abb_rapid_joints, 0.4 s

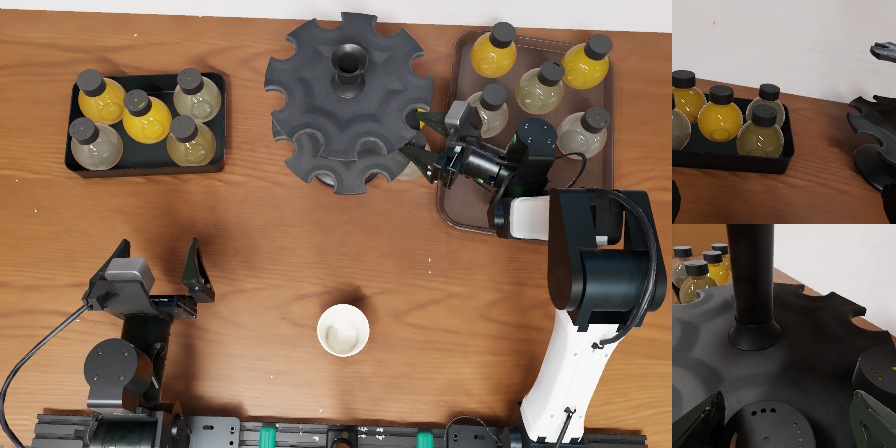R joints 2 127 56 57 -61 -12, 466 -95 118, 45 89 -10, 89 -45 2, 60. L joints 1 0 1 -7 1 -10, 243 252 193, 100 1 -8, 2 -99 16, 93. Camera 37 26 905, 33 0 -94, 3 -100 2
T_ROB_R: MoveAbsJ [2.2,126.5,56.5,57.2,-61.5,-11.9], vmax, fine, tool0;
T_ROB_R: g_MoveTo 59.6;
T_ROB_L: MoveAbsJ [0.6,-0.1,0.8,-6.7,1.2,-9.8], vmax, fine, tool0;
T_ROB_L: g_MoveTo 92.8;

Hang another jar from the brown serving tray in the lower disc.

T_ROB_R: MoveAbsJ [0.7,125.8,54.8,57.9,-63.5,-12.9], vmax, fine, tool0;
